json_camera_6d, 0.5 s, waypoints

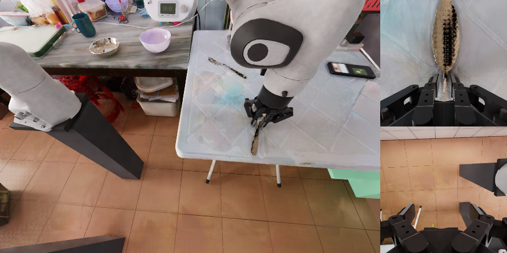R -207 221 36, -2 52 85, -99 -11 5, 85. L 220 -15 483, 3 55 84, 95 25 -20, 18. Camera 441, -3 -54 -84
{"right": {"position": [-0.207, 0.221, 0.036], "rotation": [-0.114, 0.845, -0.523, -0.993, -0.106, 0.046], "gripper": 0.085}, "left": {"position": [0.220, -0.015, 0.483], "rotation": [0.317, -0.799, 0.511, 0.948, 0.249, -0.200], "gripper": 0.018}}

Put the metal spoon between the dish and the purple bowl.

{"right": {"position": [-0.207, 0.221, 0.036], "rotation": [-0.114, 0.845, -0.523, -0.993, -0.106, 0.046], "gripper": 0.085}, "left": {"position": [0.223, -0.013, 0.486], "rotation": [0.324, -0.801, 0.504, 0.946, 0.258, -0.198], "gripper": 0.000}}
